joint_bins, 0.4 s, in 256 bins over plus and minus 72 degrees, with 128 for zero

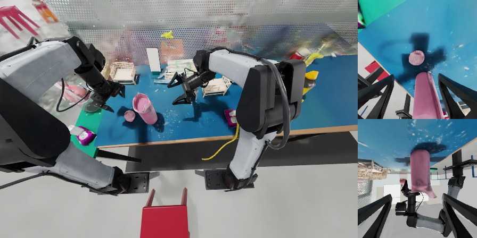R joints 14 121 97 -64 -62 92, 364 10 159, -19 86 -48, -98 -22 -1, 98. L joints 8 107 91 -76 1 -59, 341 276 130, -3 -2 -100, 92 -39 -2, 87. Camera 52 -4 554, 42 -3 -91, -4 -100 1

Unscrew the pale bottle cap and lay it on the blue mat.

128 128 128 128 128 128 255 128 128 128 128 128 128 228
